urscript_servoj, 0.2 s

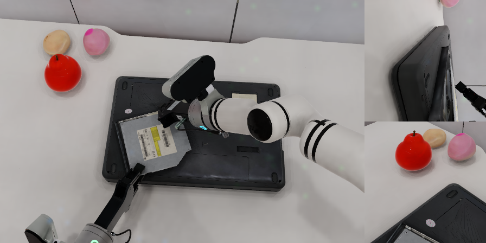R joints 67 111 -149 -40 99 19 -24, 463 83 60, 38 56 -74, 79 -61 -5, 0. L joints -36 -112 40 -75 45 98 -60, 309 117 75, 88 -35 -32, 30 -11 95, 22. Camera 109 16 782, 41 3 -91, 7 -100 0
servoj([1.1693, 1.9434, -2.6073, -0.6913, 1.7323, 0.3302, -0.4112]) # right
rq_move(255) # right
servoj([-0.6302, -1.9629, 0.6946, -1.3054, 0.7862, 1.7107, -1.0442]) # left
rq_move(163) # left

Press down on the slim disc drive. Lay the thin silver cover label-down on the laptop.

servoj([1.1696, 1.9439, -2.6118, -0.6886, 1.7320, 0.3377, -0.4069]) # right
servoj([-0.6209, -1.9728, 0.6928, -1.2894, 0.7847, 1.7154, -1.0409]) # left
rq_move(255) # left
